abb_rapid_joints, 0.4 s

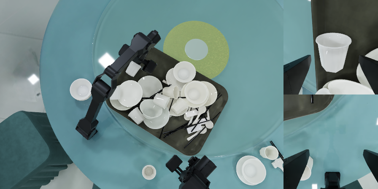R joints 0 69 66 -83 0 0, 189 -230 139, 8 0 -100, 0 -100 0, 82. L joints 6 128 121 -89 -9 -10, 404 296 83, -12 14 -98, 26 -95 -17, 72. Camera 131 -35 1147, 17 18 -97, 71 -70 -1
T_ROB_R: MoveAbsJ [0.3,68.6,66.3,-83.3,0.0,-0.3], vmax, fine, tool0;
T_ROB_R: g_MoveTo 82.4;
T_ROB_L: MoveAbsJ [5.7,128.3,121.5,-89.0,-8.9,-10.4], vmax, fine, tool0;
T_ROB_L: g_MoveTo 72.0;

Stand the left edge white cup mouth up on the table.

T_ROB_R: g_MoveTo 81.9;
T_ROB_L: MoveAbsJ [6.5,133.0,119.3,-88.5,-9.0,-10.5], vmax, fine, tool0;
T_ROB_L: g_MoveTo 71.8;
